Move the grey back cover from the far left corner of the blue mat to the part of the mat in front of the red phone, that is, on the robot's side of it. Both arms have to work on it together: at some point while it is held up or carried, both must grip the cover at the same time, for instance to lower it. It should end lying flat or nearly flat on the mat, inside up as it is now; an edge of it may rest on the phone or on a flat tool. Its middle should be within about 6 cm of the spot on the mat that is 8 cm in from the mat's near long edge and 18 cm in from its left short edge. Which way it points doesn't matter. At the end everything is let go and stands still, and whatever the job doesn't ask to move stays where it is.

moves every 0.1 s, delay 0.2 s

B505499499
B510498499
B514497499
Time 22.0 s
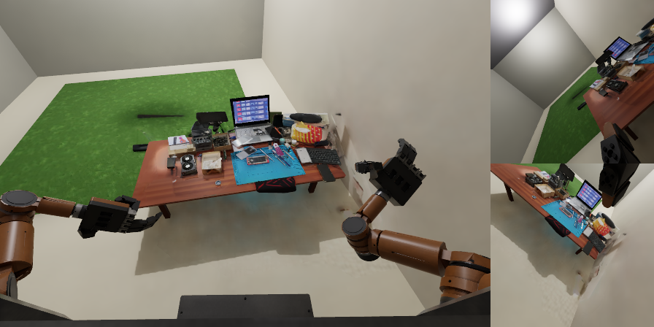C547 R629658396484568572402496482150e632632288 L376689368472539587596505529151e363636275 E500547

B518497499
B520496499
B520496499
B520495499
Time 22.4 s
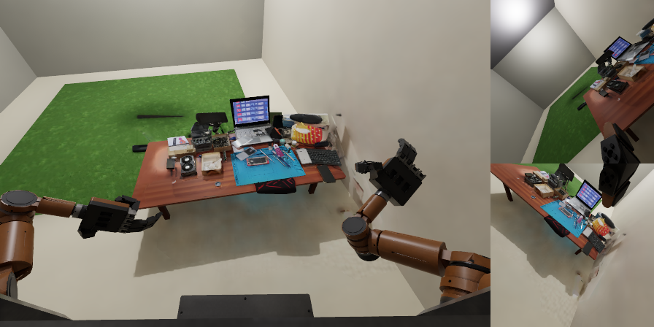C547 R631656395485568572402496483150e633630286 L378687369473539588596505528151e364634275 E500547

B520495499
B520495498
B520495498
B521495498
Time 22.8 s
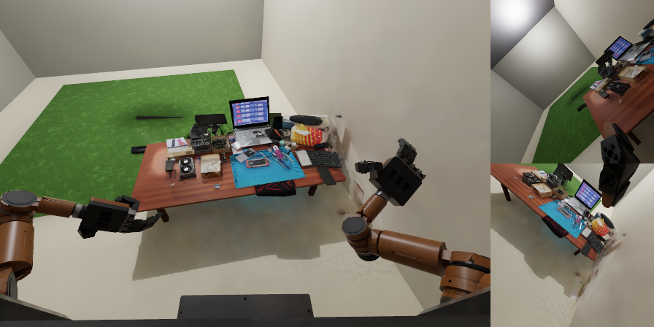C548 R630659393485568572402496483150e632633284 L377690366472539588596505528151e363637273 E500547

B521495498
B521495499
B520495499
B520495498
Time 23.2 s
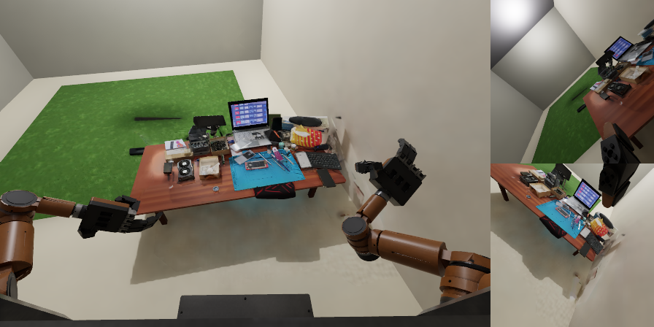C546 R628654397485568572402496483150e630627288 L375684371473539588596505528151e361631278 E500547

B520495498
B520495498
B520495499
B520495499
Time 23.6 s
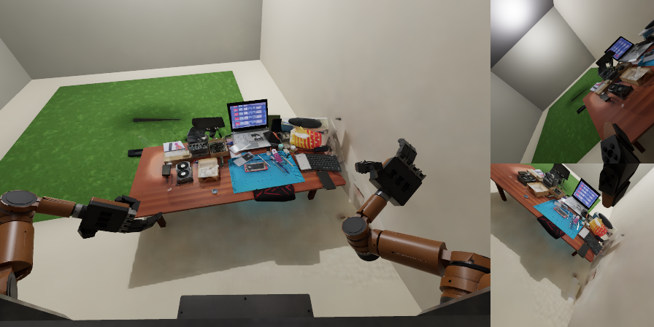C547 R629656396485568572401496483150e630630288 L375687371473539588596505527151e361634278 E500547

B520495499
B520495499
B521495498
B521495498
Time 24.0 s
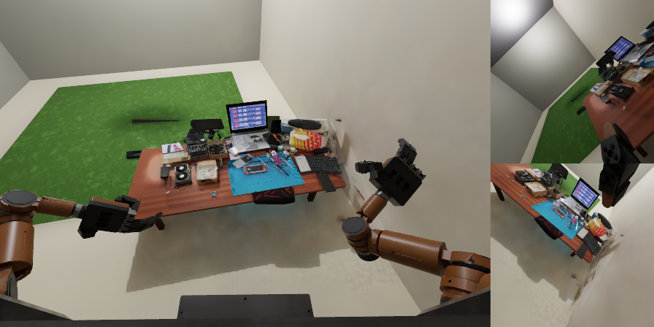C547 R629657396485568572402496483150e630631287 L375688371473539588596505528151e361635277 E500547

B521495498
B520495498
B520495499
B520495499
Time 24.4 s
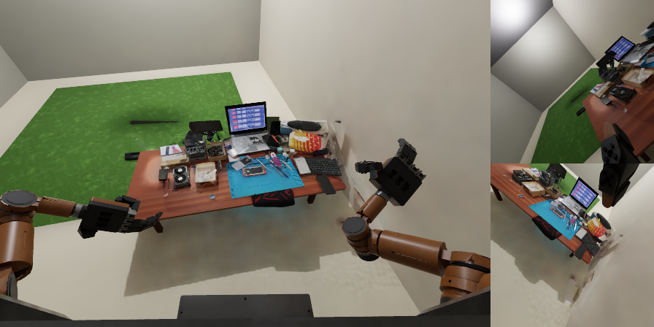C547 R629657393486568572401496484150e630631284 L376688370474539588596505527151e360635277 E500547

B520495499
B520495498
B520495498
B520495498
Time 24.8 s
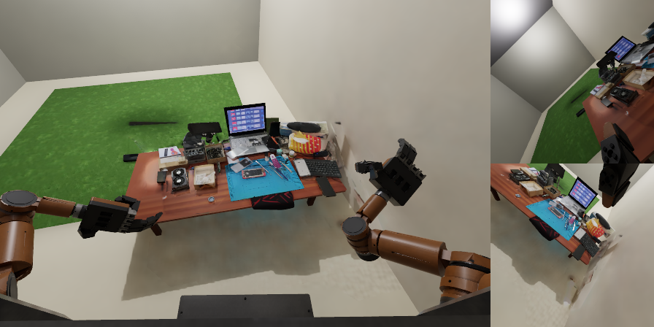C547 R627657393486568572401496484150e627630285 L373687371474539588596505527151e358634278 E500547

B520495498
B520495498
B521495499
B521495499
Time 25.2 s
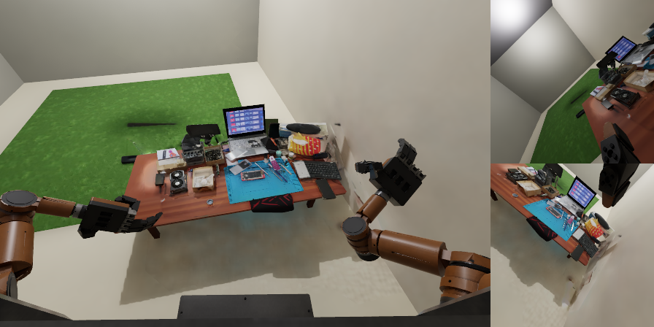C547 R631658392485568572402496483150e632632284 L377689367473539588596505528151e363636273 E500547

B521495499
B520495498
B520495498
B520495498
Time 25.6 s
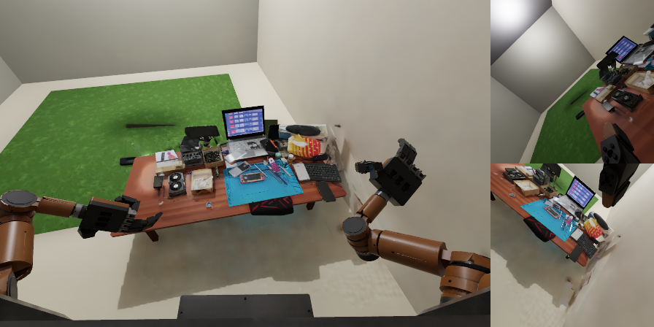C547 R628654394485568572401496483150e629627285 L375684369473539588596505528151e360631276 E500547

B520495499
B520495499
B520495498
B520495498
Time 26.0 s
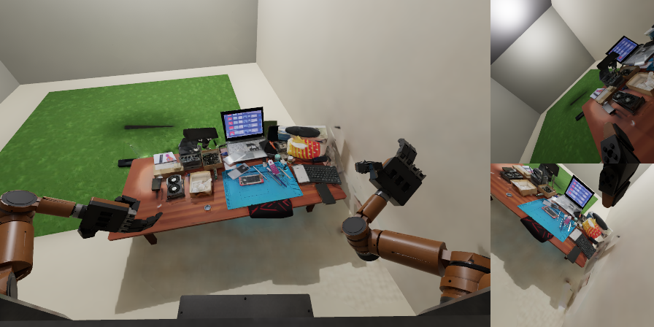C547 R630657395484568572402496482150e632631287 L376688367472539588596505529151e363635274 E500547

B520495498
B521495499
B521495499
B521495499
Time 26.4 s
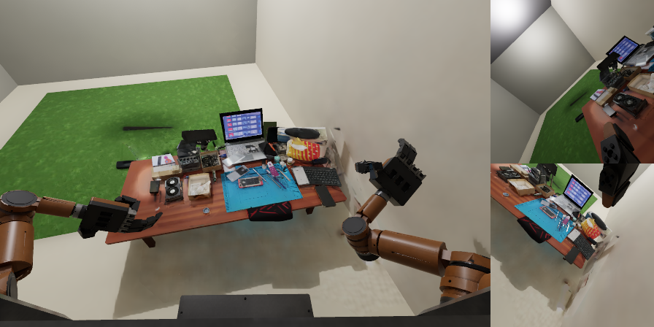C547 R630656396485568572402496483150e632629288 L377686370472539588596505528151e363634277 E500547

B521495499
B520495498
B520495498
B520495498
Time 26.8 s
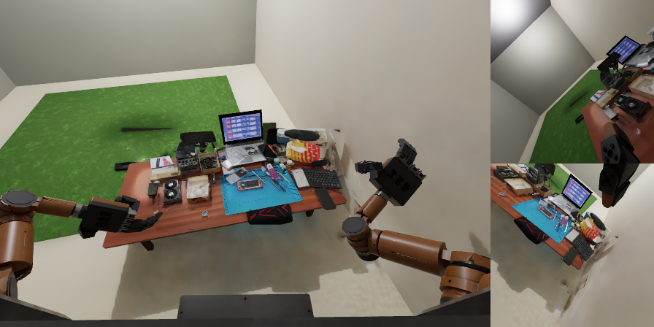C547 R629659394485568572401496483150e630633286 L376690370473539588596505527151e361637276 E500547

B520495498
B520495499
B520495499
B520495499
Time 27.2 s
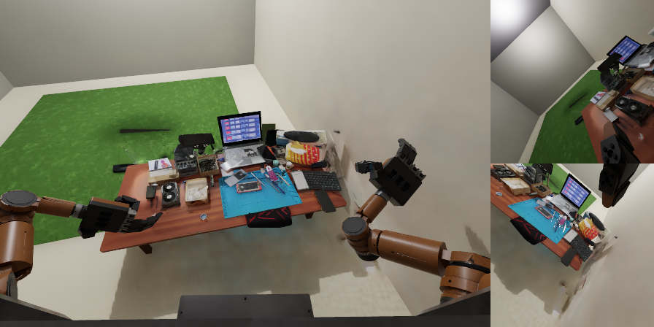C547 R629658395485568572401496483150e630632286 L376689370473539588596505527151e361636277 E500547

B520495498
B521495498
B521495498
B521495498
